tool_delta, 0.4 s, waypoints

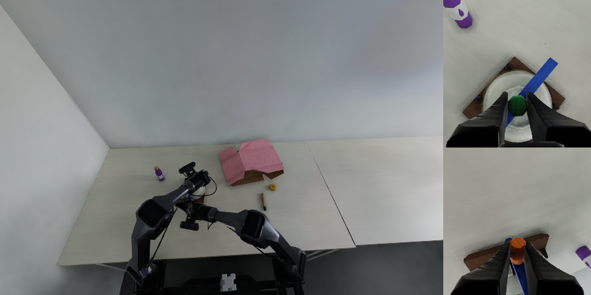R -154 937 359, -28 86 42, -94 -34 7, 15. L -151 870 478, -33 85 42, 80 1 59, 21. Camera 987, 1 77 64, 100 -2 0

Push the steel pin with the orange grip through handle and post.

R484501507500499501485 L498506498498501503496
